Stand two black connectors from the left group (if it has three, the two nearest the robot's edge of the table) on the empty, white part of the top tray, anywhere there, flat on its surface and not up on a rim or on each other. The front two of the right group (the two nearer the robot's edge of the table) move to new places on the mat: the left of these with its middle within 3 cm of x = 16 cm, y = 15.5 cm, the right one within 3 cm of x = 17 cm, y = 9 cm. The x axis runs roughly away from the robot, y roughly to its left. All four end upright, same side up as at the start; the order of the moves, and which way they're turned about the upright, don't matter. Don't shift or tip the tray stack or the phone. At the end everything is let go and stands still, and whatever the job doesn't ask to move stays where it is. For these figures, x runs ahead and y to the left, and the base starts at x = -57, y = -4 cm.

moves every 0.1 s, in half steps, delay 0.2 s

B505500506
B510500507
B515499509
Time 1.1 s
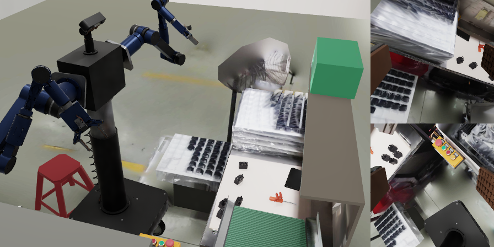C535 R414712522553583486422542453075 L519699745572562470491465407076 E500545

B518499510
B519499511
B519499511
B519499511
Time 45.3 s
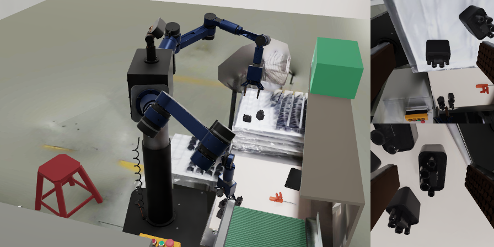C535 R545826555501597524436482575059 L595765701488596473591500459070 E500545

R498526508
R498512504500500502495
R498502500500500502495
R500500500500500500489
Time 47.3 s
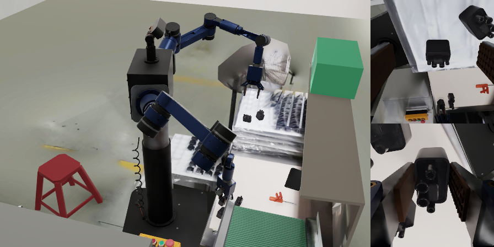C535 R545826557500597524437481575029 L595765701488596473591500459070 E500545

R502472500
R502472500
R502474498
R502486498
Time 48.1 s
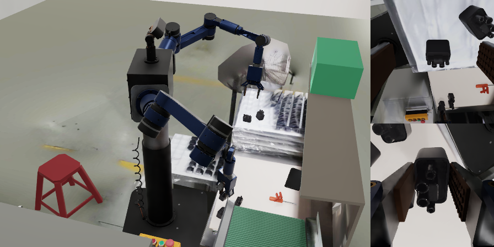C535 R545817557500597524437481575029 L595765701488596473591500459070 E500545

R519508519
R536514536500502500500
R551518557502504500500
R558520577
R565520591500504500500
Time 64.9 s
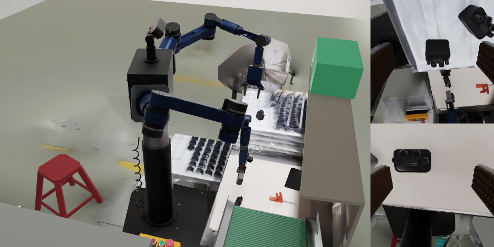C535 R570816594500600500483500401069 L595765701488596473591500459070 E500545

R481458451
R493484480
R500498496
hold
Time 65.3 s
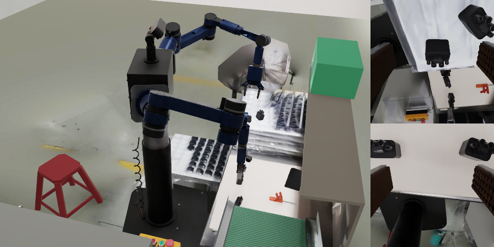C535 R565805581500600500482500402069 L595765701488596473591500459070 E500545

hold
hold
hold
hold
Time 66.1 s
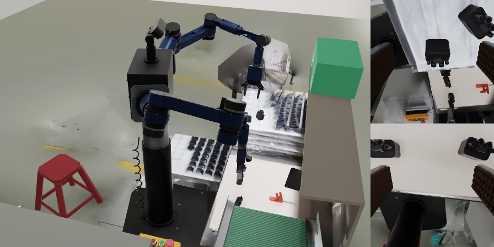C535 R565805581500600500482500402069 L595765701488596473591500459070 E500545

hold
hold
hold
hold
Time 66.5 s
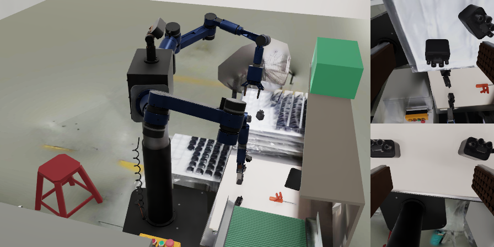C535 R565805581500600500482500402069 L595765701488596473591500459070 E500545

done
